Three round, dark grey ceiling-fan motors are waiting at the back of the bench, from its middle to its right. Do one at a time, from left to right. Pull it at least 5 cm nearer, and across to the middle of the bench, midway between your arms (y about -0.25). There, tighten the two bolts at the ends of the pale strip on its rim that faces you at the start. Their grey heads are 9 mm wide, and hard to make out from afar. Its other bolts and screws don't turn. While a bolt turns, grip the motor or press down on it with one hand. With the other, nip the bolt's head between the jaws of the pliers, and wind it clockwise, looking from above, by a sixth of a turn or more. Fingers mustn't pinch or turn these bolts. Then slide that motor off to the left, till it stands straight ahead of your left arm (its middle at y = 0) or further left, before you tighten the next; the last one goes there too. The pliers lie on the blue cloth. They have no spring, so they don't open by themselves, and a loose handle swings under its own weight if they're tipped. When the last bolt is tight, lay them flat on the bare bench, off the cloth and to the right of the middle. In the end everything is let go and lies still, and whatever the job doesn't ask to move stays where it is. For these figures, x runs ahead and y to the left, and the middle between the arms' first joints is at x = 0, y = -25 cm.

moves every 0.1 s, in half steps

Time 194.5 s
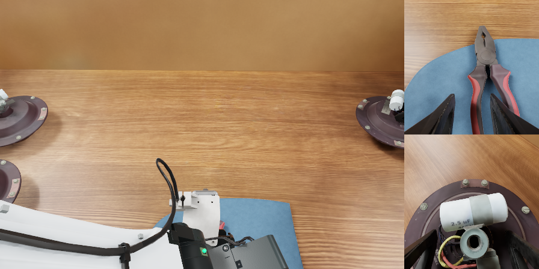C548 R615615372446572545565501576072 L497622298497576565600502502037

L500496500
hold
hold
hold
hold
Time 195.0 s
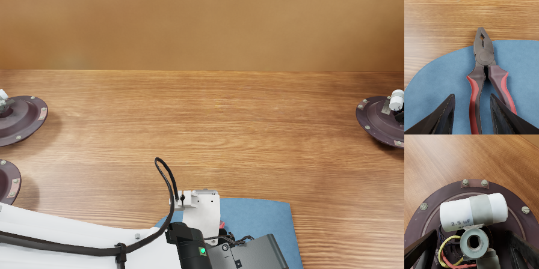C548 R615615372446572545565501576072 L497621298497576565600501502037

R500500500501500499460
R500500500501500499460
R499502499500500500460
R497502497499500501462
R497502497497500500463
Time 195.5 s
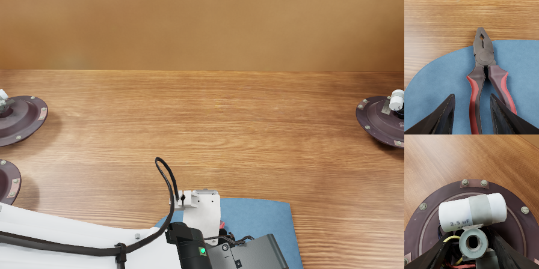C548 R615615372446571545565501576039 L497621298498576565600502502037

R497500497499500501463
R490464507510498502490
R484426515520496503490
R471392522530496505490
R458356529539494506490
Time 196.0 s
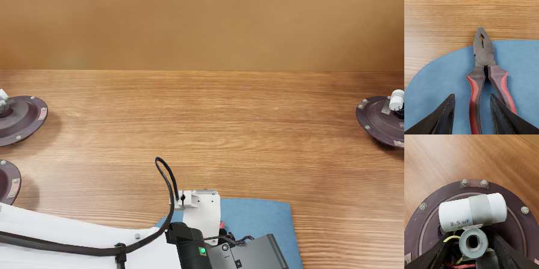C548 R615615372447571545565500576039 L497621298498576565600502502037

R446358527538492508490
R433360528538492508490
R415362527537490509490
R396364528534490512490
R376366527534488515490
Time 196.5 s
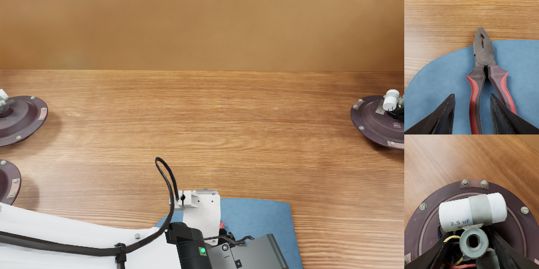C548 R610614372450572548566496575039 L497621298498576565600502502037

R367368526532488516490
R362368521531488518490
R365368519531490520490
R372368517529490519490
R377366516529490519490
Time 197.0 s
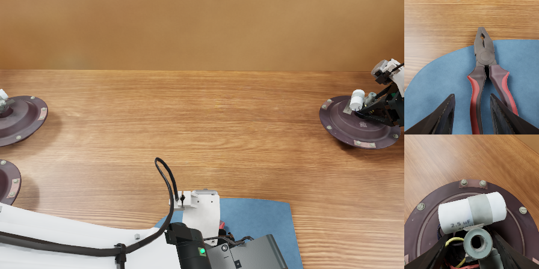C548 R590614372449572547564496577039 L497622298497576565600502502037

R379366516529492519490
R379366516529492519490
R377366516528490520490
R374366516528490520490
R374364516531490520490
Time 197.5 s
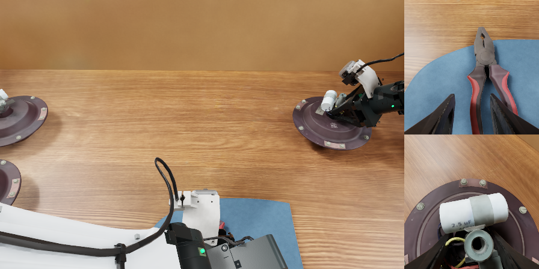C548 R574615372449572548565495576039 L497622298497576565600502502037

R374364516531490520490
R374364513529488522490
R377362513529488522490
R378362515529488522490
R380360513529490522490
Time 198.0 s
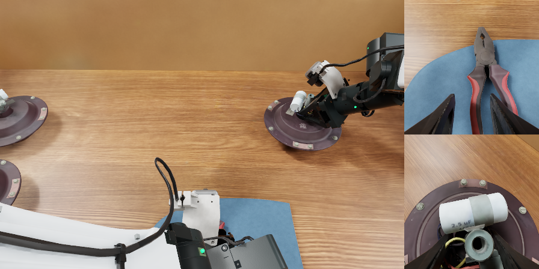C548 R556615371449572548565496576039 L497622298497576565600502502037

R378360509529490522490
R378358506529490522490
R378358503529490522490
R377356502529490525490
R378358498529490525490
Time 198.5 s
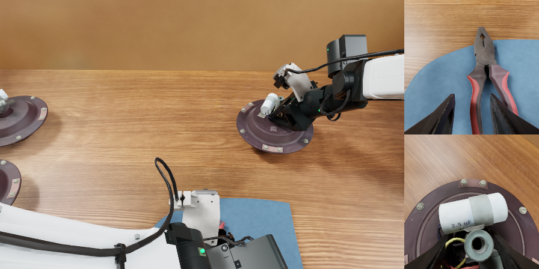C548 R539615368450572548566496575039 L497622298497576565600502502037

R380356496529490525490
R381354495529490525490
R380354496531490526490
R378352495531492526490
R378352495529492527490
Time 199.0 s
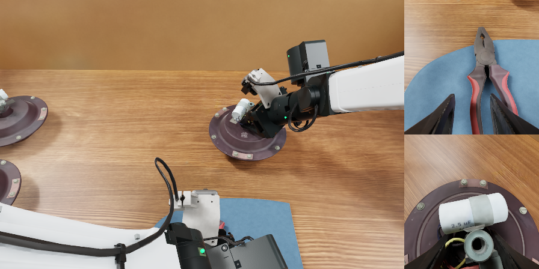C548 R522615363450572548566496575039 L497622298497576565600502502037

R380350493529492527490
R381348495531492529490
R388346499531494529490
R394344502532494530490
R405342508532496530490
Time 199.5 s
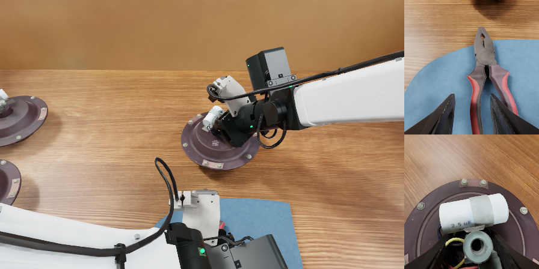C548 R506615357449572547566497575039 L497622298497576565600502502037

R415342513532496530490
R430342520532496530490
R439340526532496530490
R456370526526496527490
R467396523521498522490
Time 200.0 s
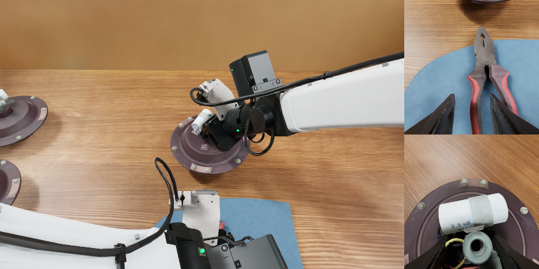C548 R501615355450573547567498574039 L497622298497576565600502502037

R477424517514500517490
R484450512508502511490
R493474504501504507490
R501500499496506504490
R501498499496506504490
R501496499496504504490
R500496500496506504490
R500496500496506504490
R500496500496506504490
R500496500496506504490
R500496500496504504490
R500496500496504504490
R500496500497504503490
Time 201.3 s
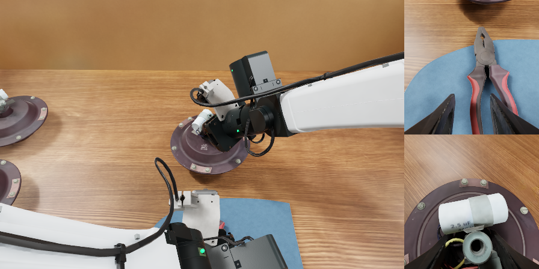C548 R501615355450573548567498574039 L497622298497576565600502502037

R500496500497504503490
R500496500
hold
hold
R500496500
R499496501 L501512499
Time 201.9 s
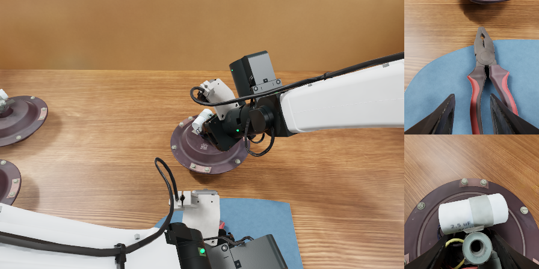C548 R501615355451573548569499573039 L497622298498576565600501502037

R499498501503498500490 L501524496500504500500
L499534496
L493544493497504506500
L493546493497504508500
L493546496497502508500
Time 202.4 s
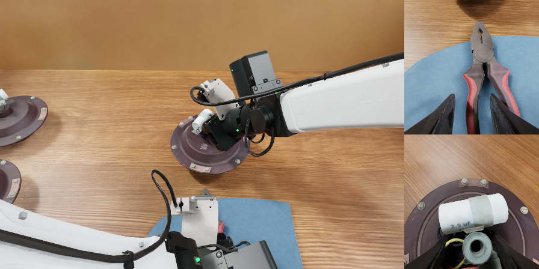C548 R501615355451573548569499573039 L498626299501575566600498501037

L497534497497502508500
L499524499497502508500
L499516499497502508500
L500514500497502506500
L501512499497502506500
R500500500501498499504 L501512499497502506500
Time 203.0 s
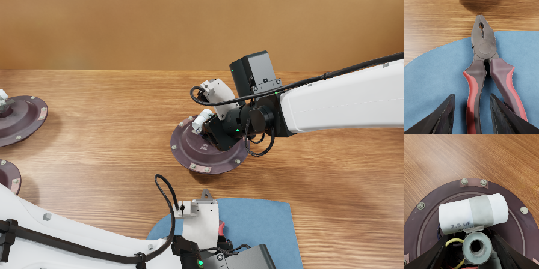C548 R501615355451573548569499573039 L498628299500575566600499501037

R500500500501498499490 L501512499
R500500500501498499493 L501512499
R500500500501498499493 L503510497
R500500500501498499493 L504504499
L506500500
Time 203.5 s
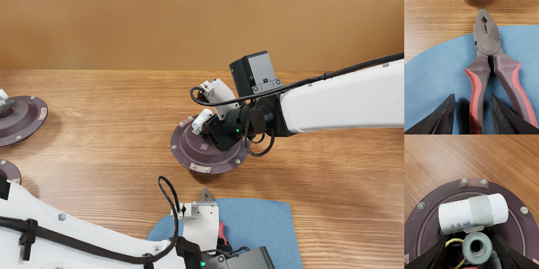C548 R501615355451573548568499573039 L497630298498576565600502500037

L507498502
L506498500
hold
hold
hold
